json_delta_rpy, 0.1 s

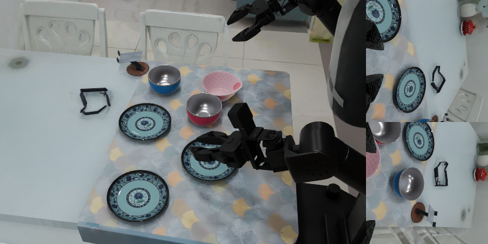R 376 -346 226, 80 19 -58, 26 -97 4, 92. L 424 141 176, 80 -40 -45, -43 -90 4, 34. Camera 343 879 995, 11 -70 -70, -99 -15 0

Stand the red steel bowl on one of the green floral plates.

{"left": {"position": {"x": 3.4, "y": -13.5, "z": -2.5}, "rotation": {"roll": -0.3, "pitch": 0.2, "yaw": -0.6}}}
